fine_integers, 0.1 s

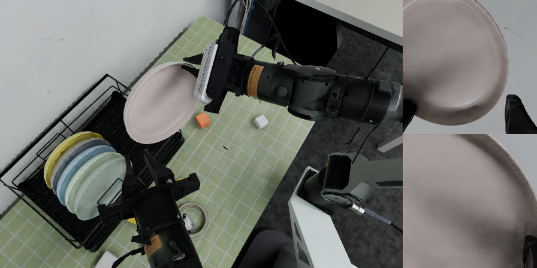R 363 -264 393, 93 3 -38, 24 -81 54, 5. L 328 -71 378, 83 -49 -27, 55 81 20, 22. Camera 179 -13 773, 21 -35 -91, -84 -55 2
36256,-26426,39275,22418,7558,15230,453,32792,-7086,37770,6779,17194,-2293,2235

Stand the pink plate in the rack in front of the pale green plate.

36278,-26519,39212,22444,7499,15198,0,34969,-8459,37322,6859,17149,-2363,2312
